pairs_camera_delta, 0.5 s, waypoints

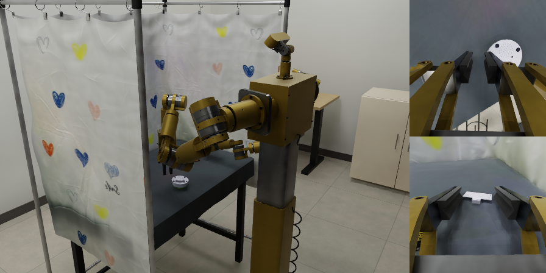R -67 88 2272, -66 15 73, 69 -24 68, 57. L -186 174 1804, -2 90 43, 97 -8 23, 20. Camera 875, 0 -94 -34

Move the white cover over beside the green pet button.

R: position x=+0 y=-1 z=+0 grip=-15 | L: position x=+0 y=+0 z=+0 rotation rx=+0.0 ry=+0.0 rz=-0.1 grip=+2
